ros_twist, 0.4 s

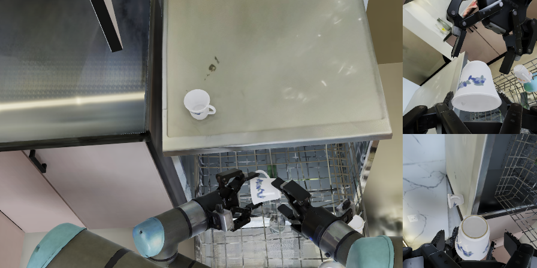R 540 -23 -553, 72 62 -31, -31 -10 -94, 87. L 563 26 -569, 50 -78 -39, -69 -9 -71, 70. Camera -1 10 713, 49 10 -87, -1 -99 -12

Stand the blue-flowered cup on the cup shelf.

right_twist: {linear: {x: 0.024, y: 0.019, z: -0.011}, angular: {x: 0.02, y: 0.01, z: 0.00}}
right_gripper: {position: 0.048}
left_twist: {linear: {x: 0.000, y: 0.000, z: 0.000}, angular: {x: 0.00, y: 0.00, z: 0.00}}
left_gripper: {position: 0.029}
